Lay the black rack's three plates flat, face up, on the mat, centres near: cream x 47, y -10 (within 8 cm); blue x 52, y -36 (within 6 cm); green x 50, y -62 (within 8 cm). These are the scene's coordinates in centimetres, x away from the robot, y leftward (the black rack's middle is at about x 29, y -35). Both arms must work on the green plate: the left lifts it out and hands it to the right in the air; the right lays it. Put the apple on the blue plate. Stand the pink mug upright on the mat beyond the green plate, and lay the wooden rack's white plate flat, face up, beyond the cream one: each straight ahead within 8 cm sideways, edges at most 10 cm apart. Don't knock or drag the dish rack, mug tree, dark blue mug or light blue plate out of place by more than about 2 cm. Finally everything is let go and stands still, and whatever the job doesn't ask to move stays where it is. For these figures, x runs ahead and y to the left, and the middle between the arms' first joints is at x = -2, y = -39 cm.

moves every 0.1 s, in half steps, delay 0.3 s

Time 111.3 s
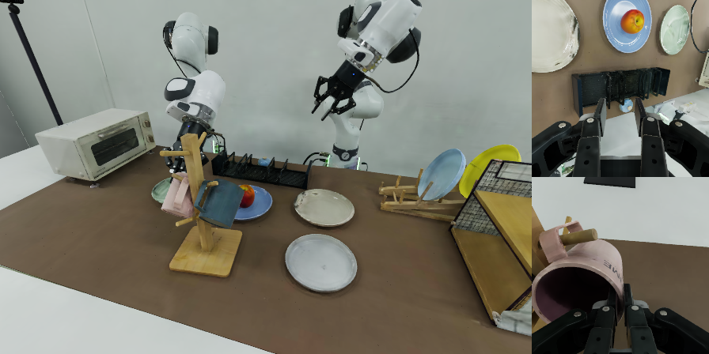C530 R441584387477562425403494524009e428503537 L542555440447584513418446520034e604490549

R468476521
R471476521
R472478520
R479482515
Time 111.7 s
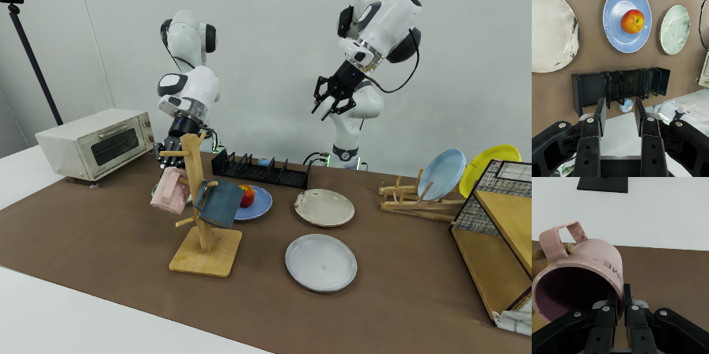C530 R435581387477561424403494526009e425502539 L542555440447584513418446520034e604490549

R481482514
R482484513
R482482513
R479482512
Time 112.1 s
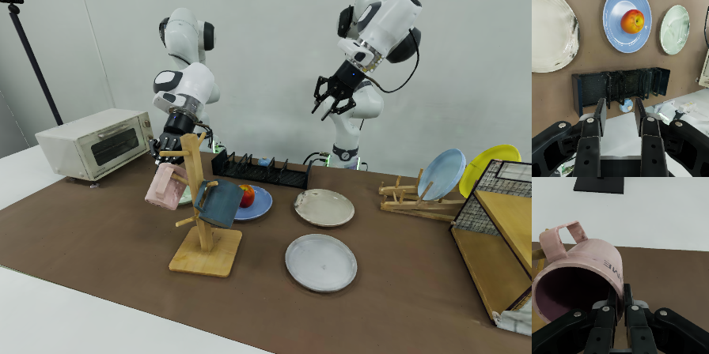C530 R432579389477561424403495526009e424500541 L542555440447584513418446520034e604490549

R482482513
R485486511
R491488509
R495490506
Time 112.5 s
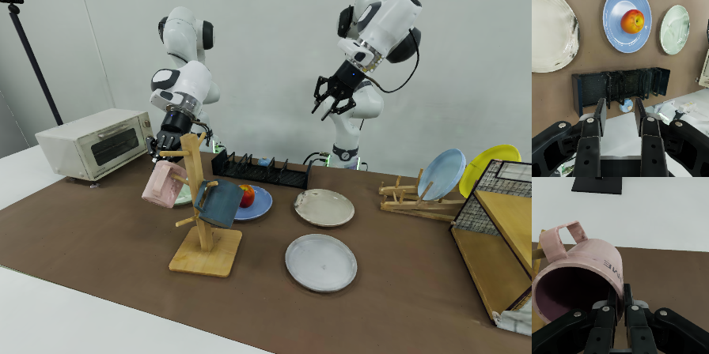C530 R430578390477561425403495526009e423500542 L542555440447584513418446520034e604490549

R496490505
R496490505
R496490505
R496492505
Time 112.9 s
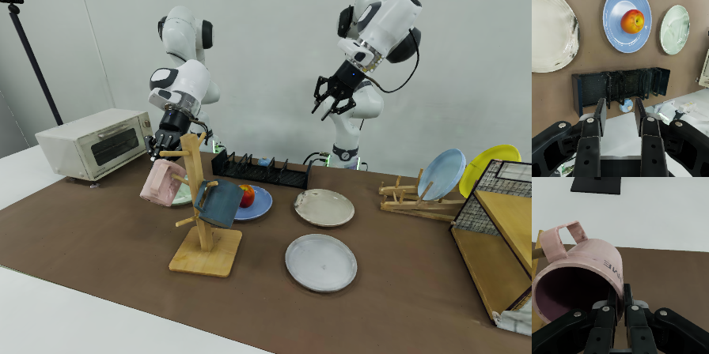C530 R429578390477561425403495526009e422499543 L542555440447584513418446520034e604490549

R498494504
R501498504
R504502502
R504502502
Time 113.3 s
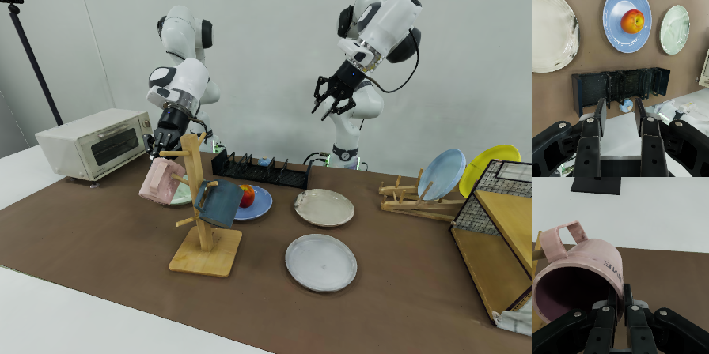C530 R428576390477562425403494525009e422499543 L542555440447584513418446520034e604490549

R504502499
hold
hold
hold
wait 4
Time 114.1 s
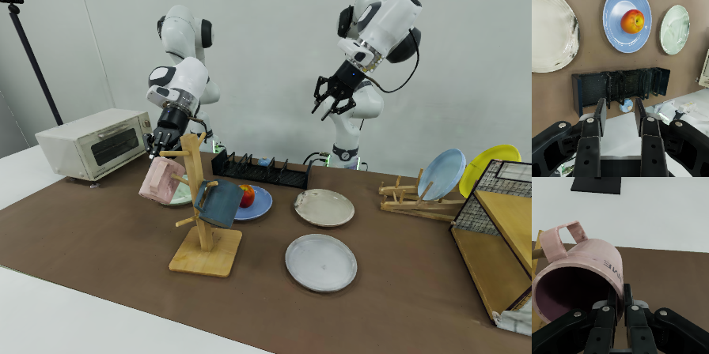C530 R429576391477562425403494524009e422498543 L542555440447584513418446520034e604490549

hold
R494504502506500498492
R486508505512500496492
R471518511525500494492
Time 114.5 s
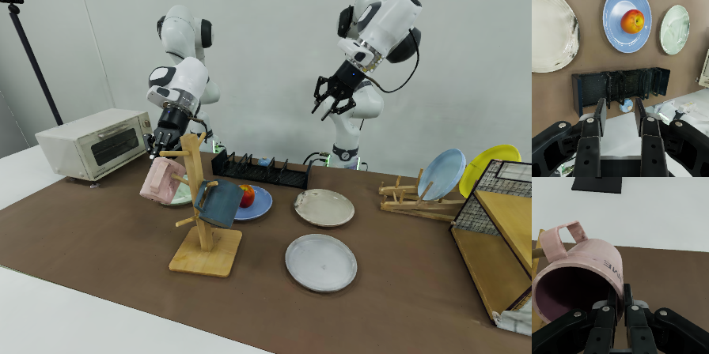C530 R429576391478562425403495524009e421498543 L542555440447584513418446520034e604490549

R459528518536500491492
R450536524545500490492
R448540528549500489492
R452538525551500488492
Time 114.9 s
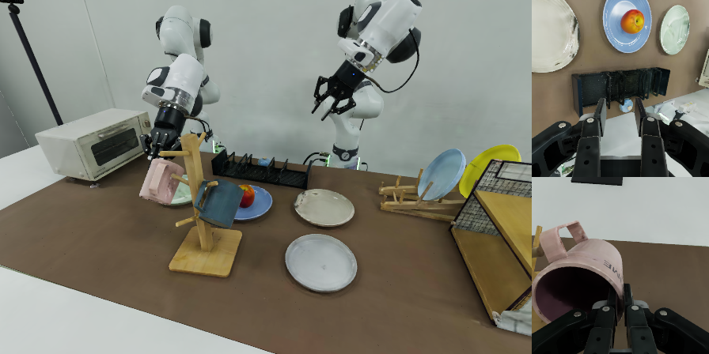C530 R426578391481570431403497523009e419499543 L542555440447584513418446520034e604490549

R454536521551500488492
R455538516551500488492
R454542508552500487492
R454550504552500487492
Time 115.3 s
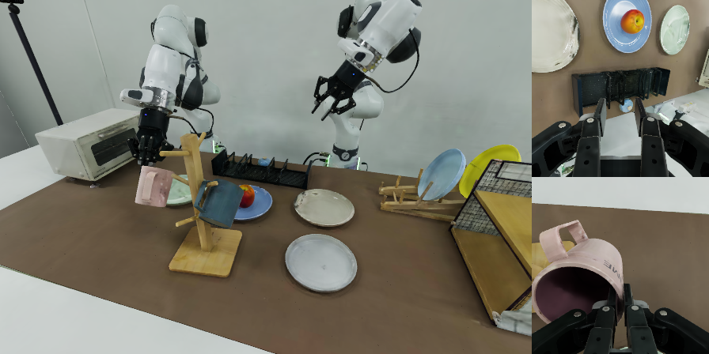C530 R418583396487586450403498523009e415499541 L542555440447584513418446520034e604490549

R453552500553500484492
R452564498553502484492
R453574497553502484492
R464584491542502489492
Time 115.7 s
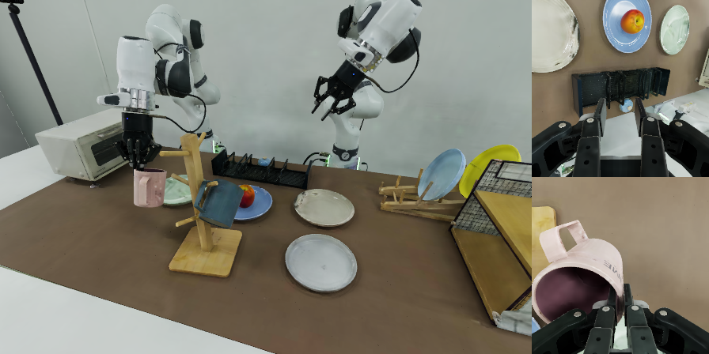C530 R410588401494596473402500521009e412503536 L542555440447584513418446520034e604490549

R475584486530502493492
R487578485522502496492
R492564489516504498492
R494550492513504498492
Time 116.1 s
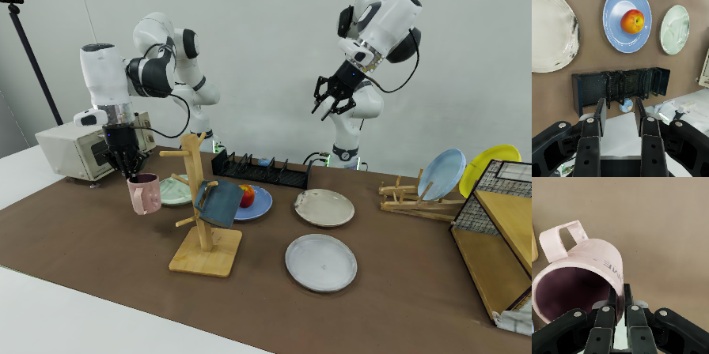C530 R404597403501600494402502521009e408511526 L542555440447584513418446520034e604490549

R494536495512504499492
R495530496510504500492
R496528498508504501492
R499528498507504503492
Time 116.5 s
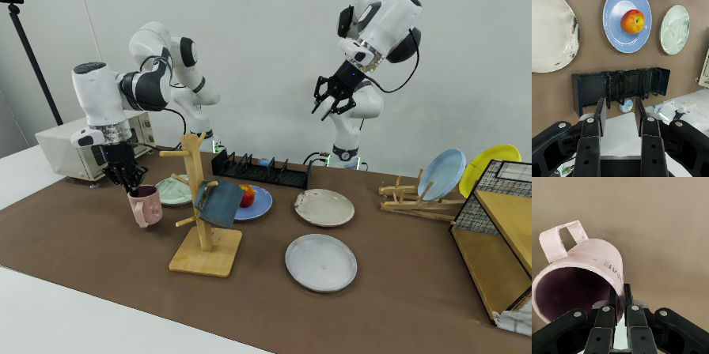C530 R403605402503600499402503521009e407517521 L542555440447584513418446520034e604490549

R497530500507504503492
R496532498506504501492
R496530498504504502492
R496524495
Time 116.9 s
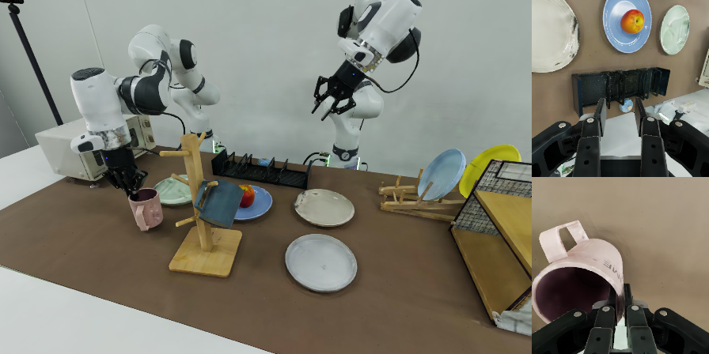C530 R403608402503600500402503521009e407518520 L542555440447584513418446520034e604490549

R496518495
R496516495
R496514495
R496514495
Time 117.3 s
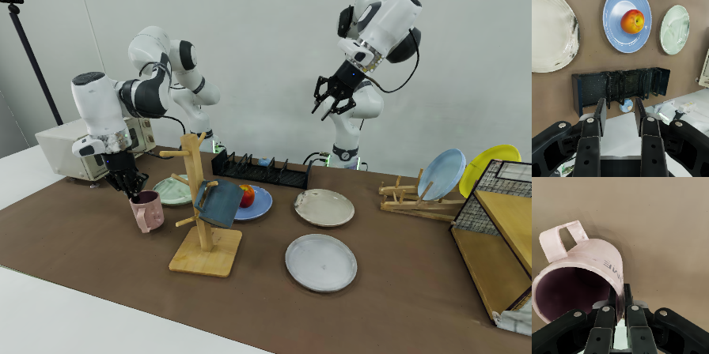C530 R403609402503600501402503521009e407519519 L542555440447584513418446520034e604490549

R496514495
R496514495
R496514495
R497510492
R497506492
R497500492
R496500495
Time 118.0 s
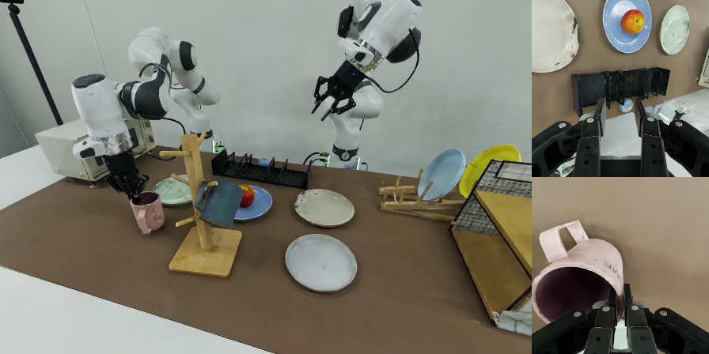C530 R403611403504600502402503521009e407520519 L542555440447584513418446520034e604490549

R496498495
R498500497
R498500497
R498500497
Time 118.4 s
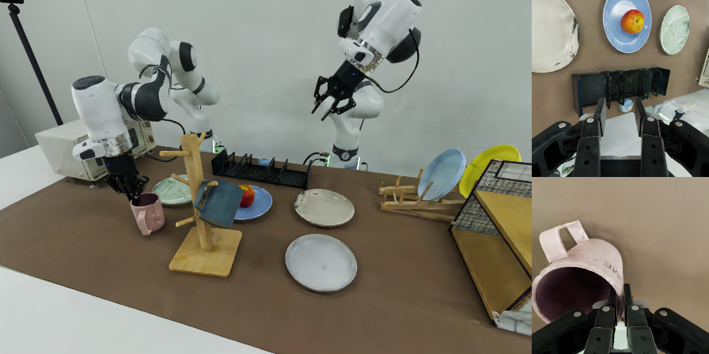C530 R403611402504600502402503521009e407520518 L542555440447584513418446520034e604490549

R498500497
R498500497
R496500498
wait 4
R498500501502500503524
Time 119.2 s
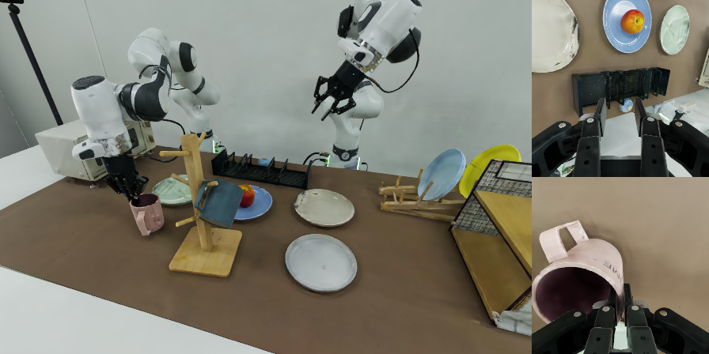C530 R403611402504600501403503522009e407520518 L542555440447584513418446520034e604490549

R497500502502500503524
R497500502502500503523
R498500504502500503513
R496502505
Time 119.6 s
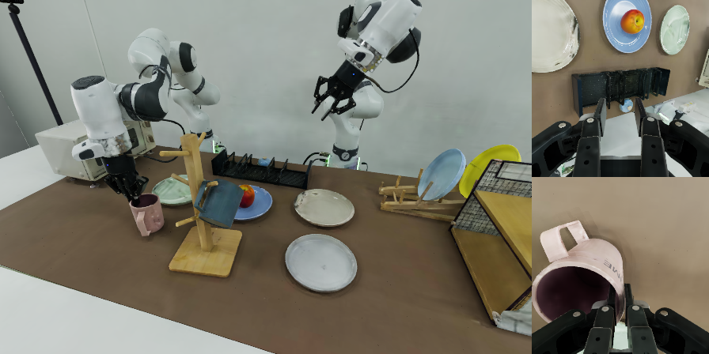C530 R403611401504600501403503523020e407521518 L542555440447584513418446520034e604490549

R497502507
R497504507
R497504507
R497504507
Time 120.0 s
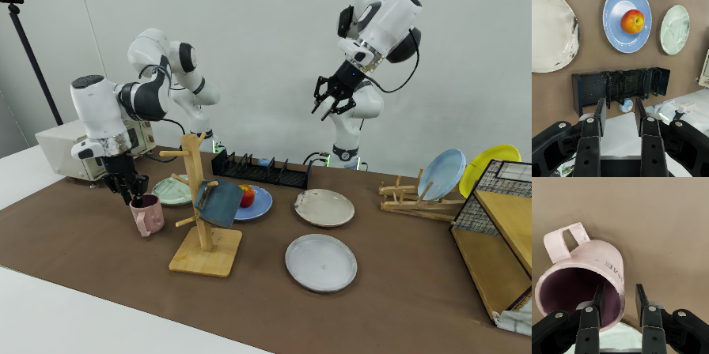C530 R403611401503600501403503523033e407521518 L542555440447584513418446520034e604490549

R497502507
R497502507
R497502507
R496480505
R496456505
R496418505
R496386508
R497362512
R498348518
R497354534
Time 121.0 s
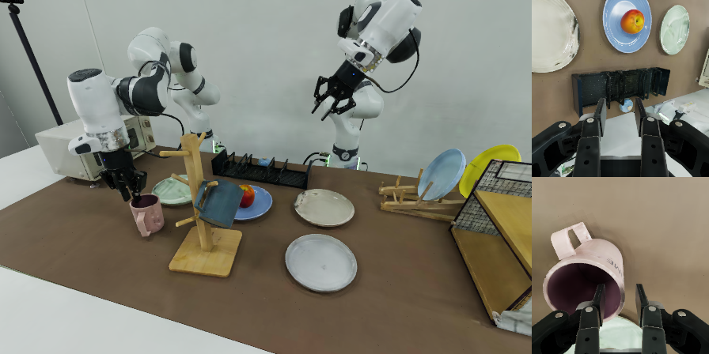C530 R402603400503600501403503523033e407520519 L542555440447584513418446520034e604490549

R498366548
R499416550
R498458546
R498492541
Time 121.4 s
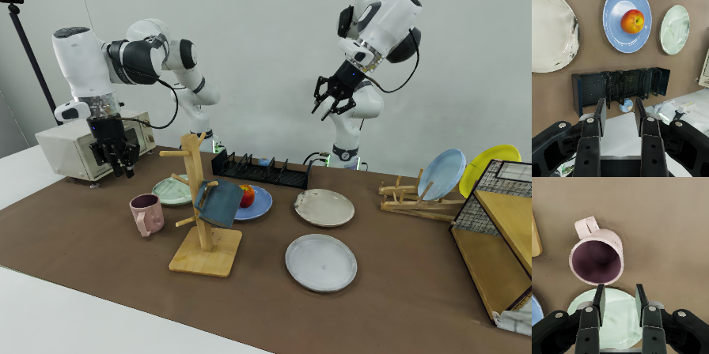C530 R402582403503600501403502523033e407517521 L542555440447584513418446520034e604490549

R498510541
R497514540
R499510536
R498504528
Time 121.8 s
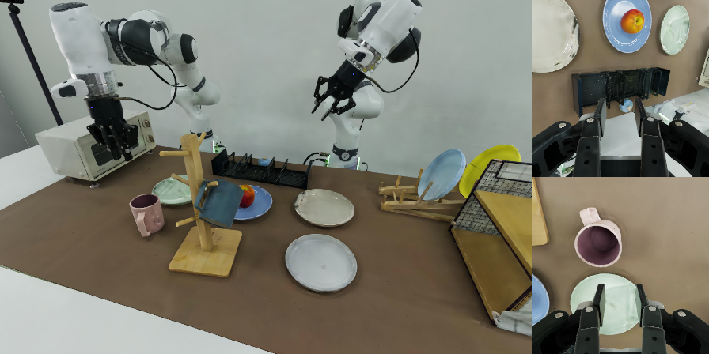C530 R402576406503600502403502523033e407513524 L542555440447584513418446520034e604490549

R498500521
R499498516
R497498512
R498500511
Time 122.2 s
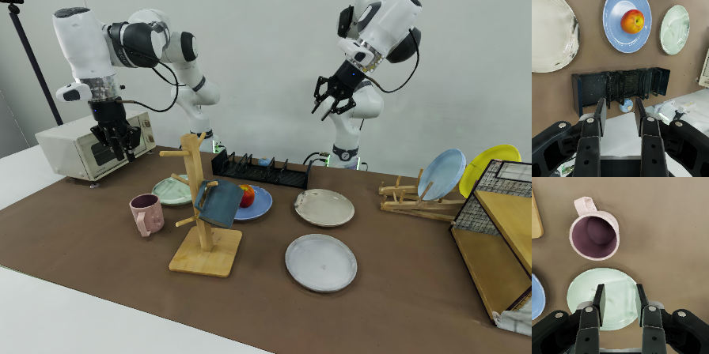C530 R402578409502600504403502523033e407511526 L542555440447584513418446520034e604490549

R497500510
R497500510
R499500508
R499498508
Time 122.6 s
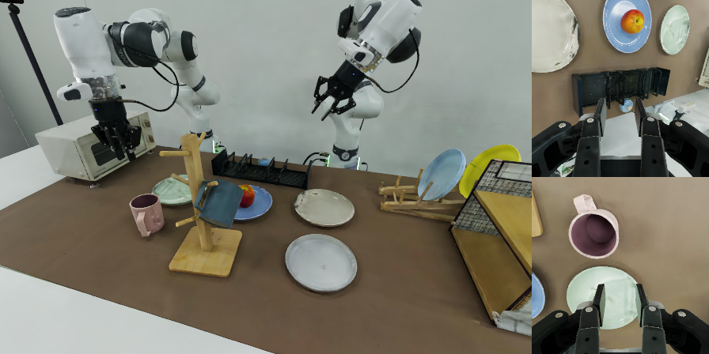C530 R402578410502600504403502523033e407511527 L542555440447584513418446520034e604490549

R499498508
R499498508
R499498508
R499498508
R498500511
R498504511
R497506510
R497508507
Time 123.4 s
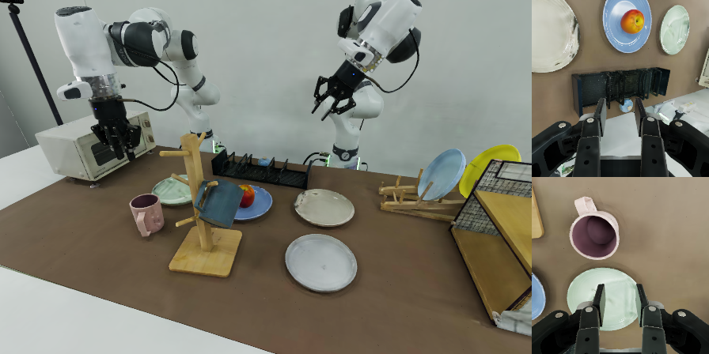C530 R402577410502600502403502523033e408510527 L542555440447584513418446520034e604490549

R498508504
R497508502
R498506501
R498506501
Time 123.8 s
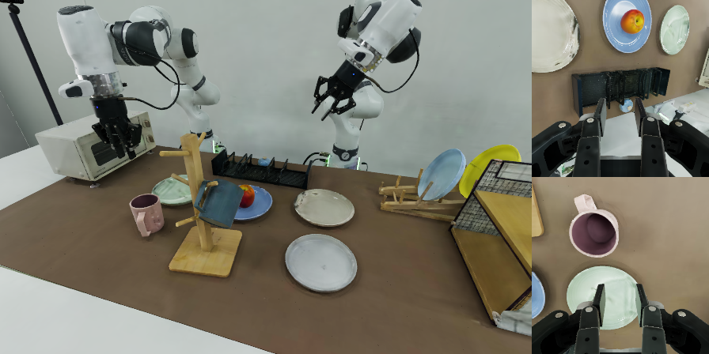C530 R402577411502600502403502523033e408508529 L542555440447584513418446520034e604490549

R498506501
R498506501
R498506501
R498506501
R498506501
R497504500
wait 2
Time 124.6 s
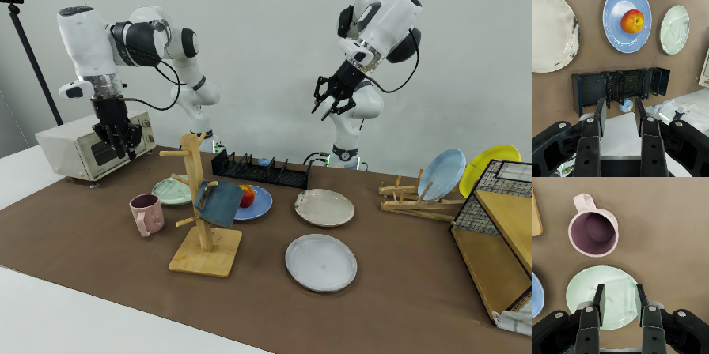C530 R402577411502600502403501523033e408508529 L542555440447584513418446520034e604490549

hold
hold
hold
hold
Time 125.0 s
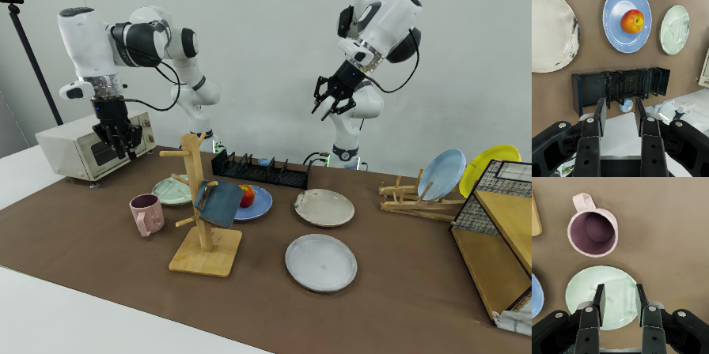C530 R402577411502600502403501523033e408508529 L542555440447584513418446520034e604490549

hold
hold
hold
hold
